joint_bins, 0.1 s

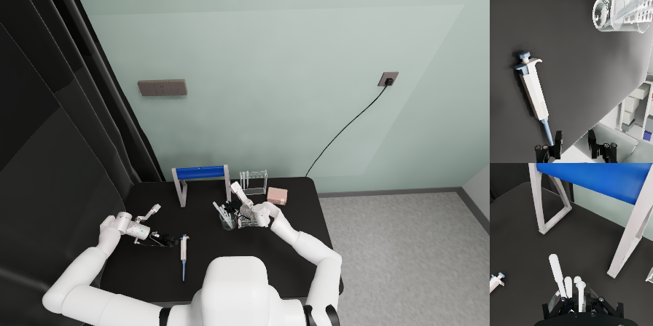R joints 54 28 -60 -96 73 43 -19, 538 56 200, 58 62 -53, 69 -72 -9, 6. L joints -110 73 132 -81 -98 68 -45, 358 325 142, -5 -70 -71, -2 -71 71, 35. Camera -87 -31 1228, 66 0 -75, -2 -100 -1

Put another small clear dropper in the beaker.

126 128 126 131 125 124 131 19 128 128 128 128 128 128 128 128
